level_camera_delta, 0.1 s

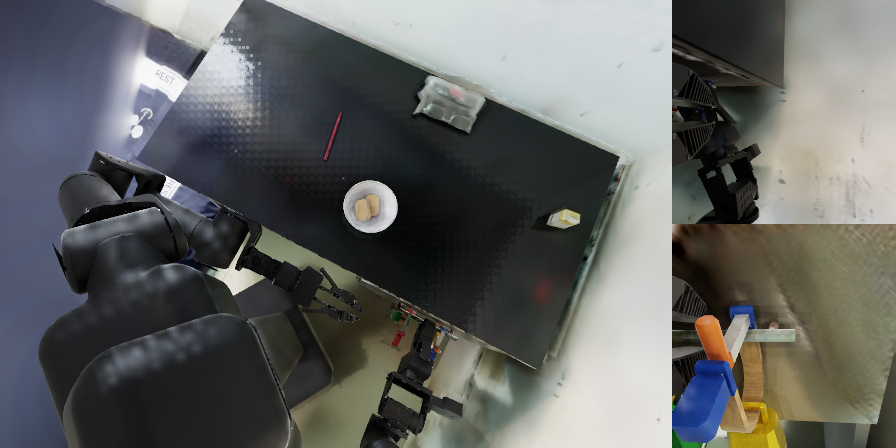R 237 935 -65, 41 47 78, -23 88 -42, 20. L 41 768 -27, 88 14 -45, -46 0 -89, 12. Camera 808, 0 98 21, 100 0 0

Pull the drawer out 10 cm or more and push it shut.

R493491486500500500501 L500500500
